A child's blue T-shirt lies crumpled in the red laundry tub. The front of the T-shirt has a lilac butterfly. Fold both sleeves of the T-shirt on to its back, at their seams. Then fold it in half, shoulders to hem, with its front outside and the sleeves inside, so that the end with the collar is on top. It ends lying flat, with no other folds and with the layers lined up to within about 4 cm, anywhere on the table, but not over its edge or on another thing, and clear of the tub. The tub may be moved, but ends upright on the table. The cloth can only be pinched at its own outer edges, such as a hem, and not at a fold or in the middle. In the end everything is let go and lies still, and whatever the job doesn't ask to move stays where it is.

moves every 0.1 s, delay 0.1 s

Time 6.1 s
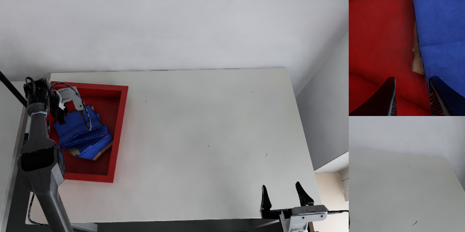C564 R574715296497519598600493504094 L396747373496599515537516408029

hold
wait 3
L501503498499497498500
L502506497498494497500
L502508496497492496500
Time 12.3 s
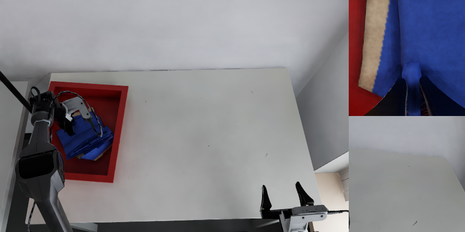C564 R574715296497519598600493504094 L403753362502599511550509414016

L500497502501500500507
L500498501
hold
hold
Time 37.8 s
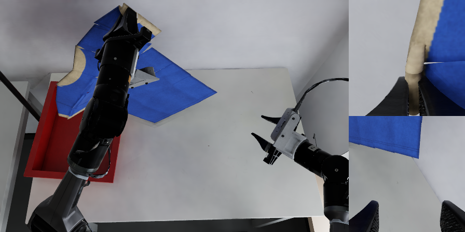C564 R556686333446549569551453572049 L476610363514493599426565515012

R491514539496506495500
R487512538498505495500
R484510537500505495500
R484508535502505495500
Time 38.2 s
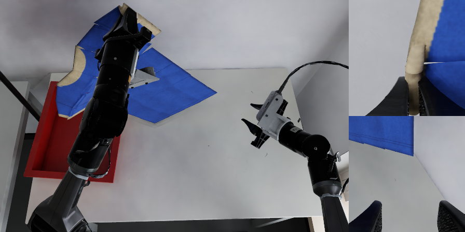C564 R551692345451554568553457573045 L476610363514493599426565515012

R481506534503504495500
R479504532505504494500
R480501529506504494500
R488497520506503495500
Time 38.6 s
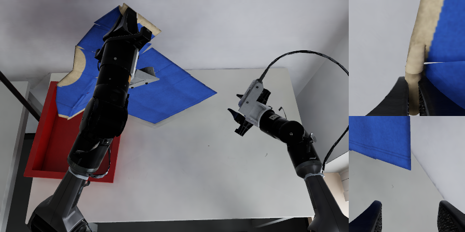C564 R543698355454557568555458572045 L476610363514493599426565515012

R489493516507502495500
R491490514508502495500
R491489514508502495500
R492488512508501495500
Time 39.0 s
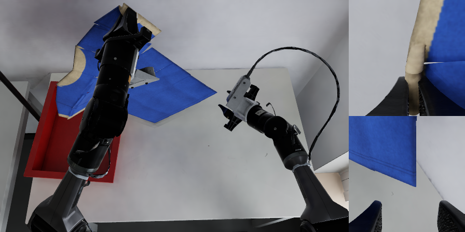C564 R537701360455558568556458572045 L476610363514493599426565515012

R494487511508501495500
R497485510509501495500
R498484509509501496500
R498483508509501496500
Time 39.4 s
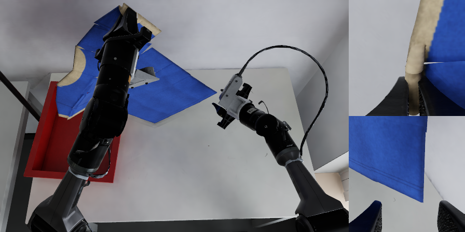C564 R534703362456558568555458572045 L476610363514493599426565515012

R497483508509501496500
R498482508509501496500
R501481507509501496500
R503480505509501495500
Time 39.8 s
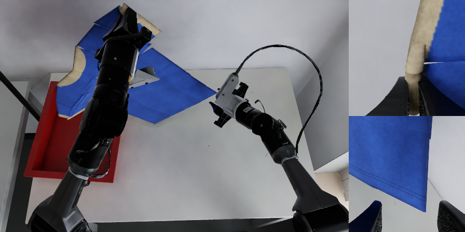C564 R531705364456558569556458572045 L476610363514493599426565515012

R505479504509501495500
R505479504509501495500
R505479504510501496500
R504479504510501496500
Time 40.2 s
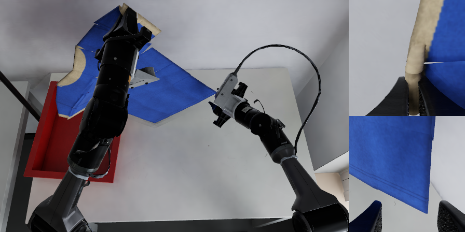C564 R531705364457558569556457571045 L476610363514493599426565515012

R504481502508500496500
R503486500506500497500
R502491500503500499500
R501496500
